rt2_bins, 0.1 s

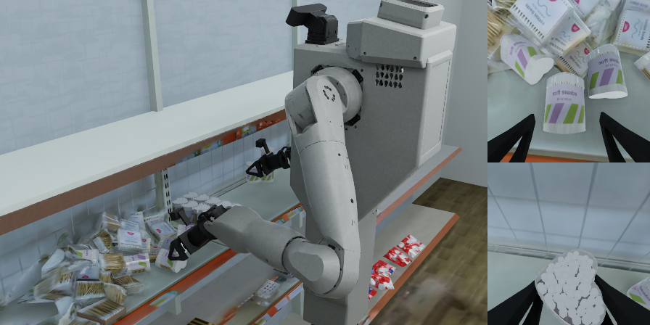R 538 -292 101, 90 10 -43, 12 -99 2, 50. L 379 327 60, 71 5 -70, 7 -100 0, 75. Camera -678 1473 913, 54 -77 -34, -81 -58 0

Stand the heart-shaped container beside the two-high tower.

0 132 120 118 128 128 123 131 131 129 123 128 128 128 38
